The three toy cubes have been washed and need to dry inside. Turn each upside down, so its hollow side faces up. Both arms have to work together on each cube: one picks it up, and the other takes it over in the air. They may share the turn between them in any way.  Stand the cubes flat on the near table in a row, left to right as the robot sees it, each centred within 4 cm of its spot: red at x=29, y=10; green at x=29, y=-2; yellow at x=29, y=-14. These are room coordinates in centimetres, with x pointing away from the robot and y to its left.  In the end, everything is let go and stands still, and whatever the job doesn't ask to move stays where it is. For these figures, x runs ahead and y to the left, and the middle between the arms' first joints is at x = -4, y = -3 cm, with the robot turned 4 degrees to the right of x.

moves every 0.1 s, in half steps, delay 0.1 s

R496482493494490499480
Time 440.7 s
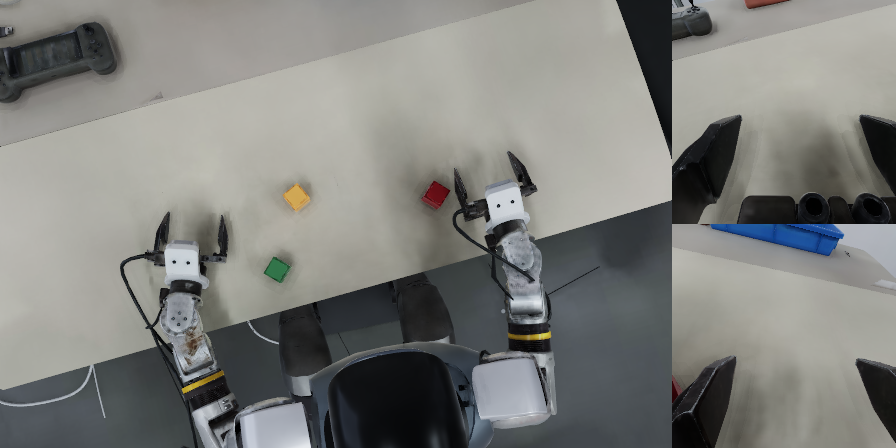C584 R558730300477534591594482530082e572712212 L440735277501531595599511496082e461714192

R491464486486480497480
R478456462472460496490
R468462443461446493500
R459476427454438494500
R459486421452436493500
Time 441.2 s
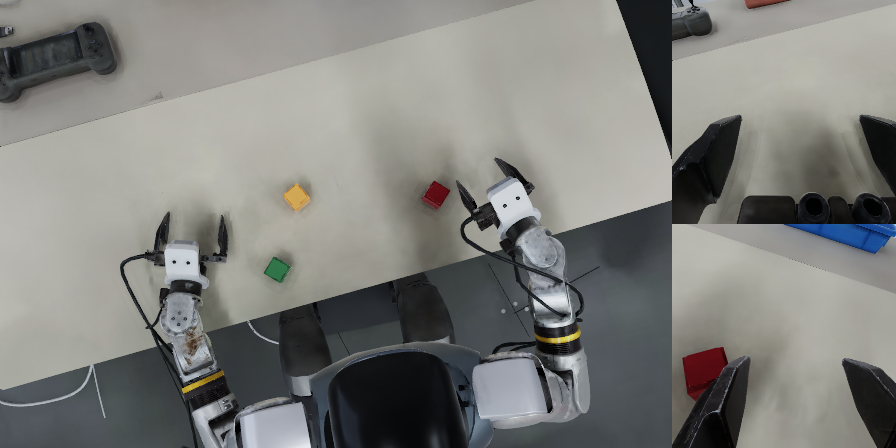C584 R552723291454553571578486561062e581705215 L440735277501531595599511496082e461714192

R465494430458446494500
R474498445466456496500
R486498470482478500500
R496500489492492500500
hold
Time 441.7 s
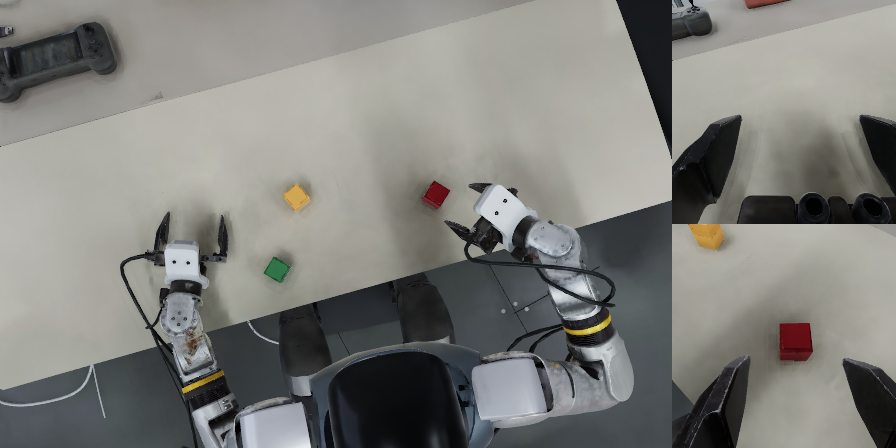C584 R546722280438567541555500583062e589698220 L440735277501531595599511496082e461714192

R505500503
R505498503
R505498503
R505498503
R505498505
R503498503
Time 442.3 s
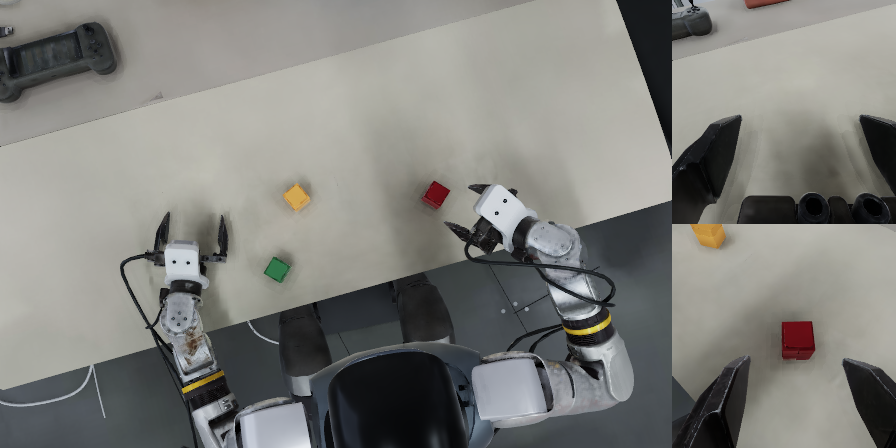C584 R546723280438567541556500583062e589697220 L440735277501531595599511496082e461714192

hold
hold
hold
hold
R490518508
R479534518500498500500
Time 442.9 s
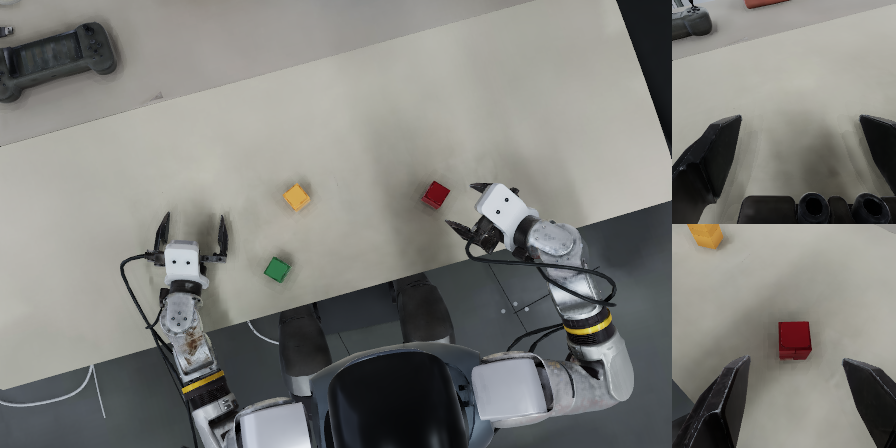C584 R545723281438567541555501583062e588699222 L440735277501531595599511496082e461714192

R472550524
R470556524498496500500
R473548520
R476540515
R482528508
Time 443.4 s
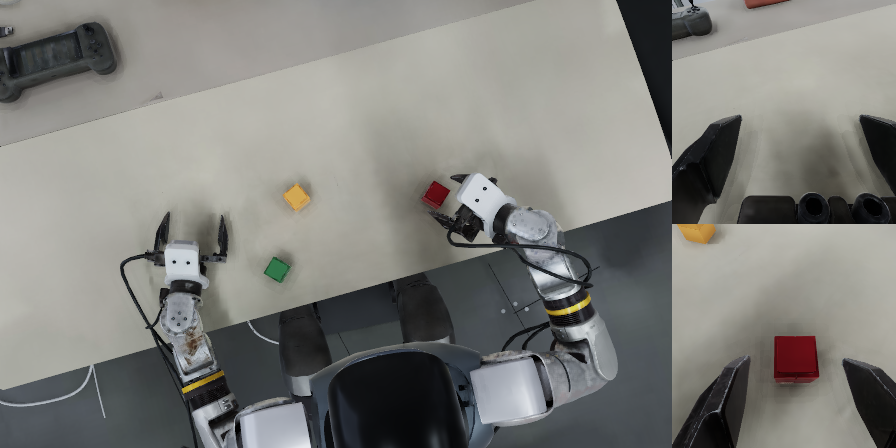C584 R540732286437567539554502584062e585702225 L440735277501531595599511496082e461714192

R484520507
R491510504
R493506503
R496502501502500499460
R495500503502500500460
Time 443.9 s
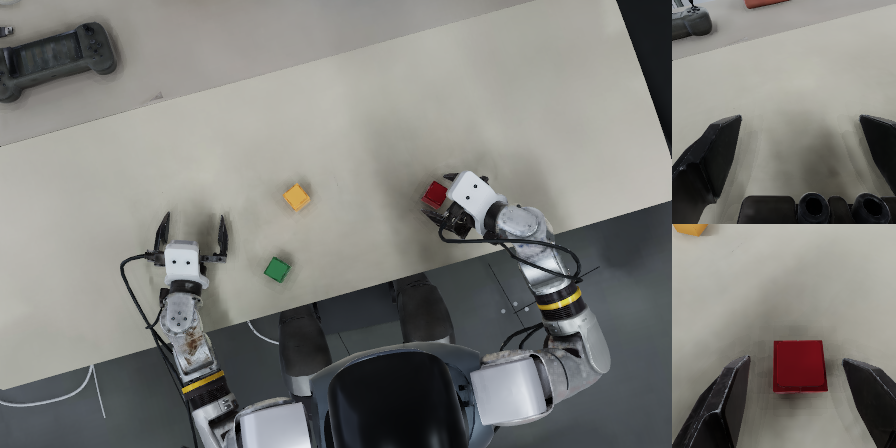C584 R539734287437567539554502584048e584703227 L440735277501531595599511496082e461714192

R496500501502498500460
R494500501500498500468
R496500501500498500469
R498500500500500500469
R493482504498502508490 L515488508501504486481
